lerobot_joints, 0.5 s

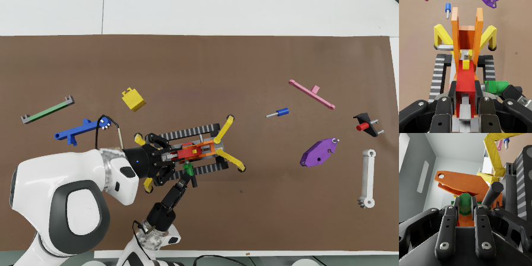R joints 52 43 26 -102 -91 62 -133, 402 36 131, 83 -54 10, 1 -17 -99, 22. L joints -8 -8 -26 -136 -70 142 101, 468 57 173, 15 -70 -69, -98 -22 1, 25. Camera 462 0 748, 11 0 -99, 0 -100 0
{"right_j1.pos": 52.3, "right_j2.pos": 42.9, "right_j3.pos": 26.4, "right_j4.pos": -102.1, "right_j5.pos": -91.2, "right_j6.pos": 62.0, "right_j7.pos": -133.2, "right_grip.pos": 25, "left_j1.pos": -7.7, "left_j2.pos": -7.9, "left_j3.pos": -25.8, "left_j4.pos": -135.8, "left_j5.pos": -69.9, "left_j6.pos": 141.9, "left_j7.pos": 100.8, "left_grip.pos": 29}

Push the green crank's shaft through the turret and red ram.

{"right_j1.pos": 51.2, "right_j2.pos": 42.7, "right_j3.pos": 25.6, "right_j4.pos": -102.7, "right_j5.pos": -93.7, "right_j6.pos": 64.1, "right_j7.pos": -133.3, "right_grip.pos": 0, "left_j1.pos": -7.7, "left_j2.pos": -7.9, "left_j3.pos": -25.8, "left_j4.pos": -135.8, "left_j5.pos": -69.9, "left_j6.pos": 142.0, "left_j7.pos": 100.8, "left_grip.pos": 0}
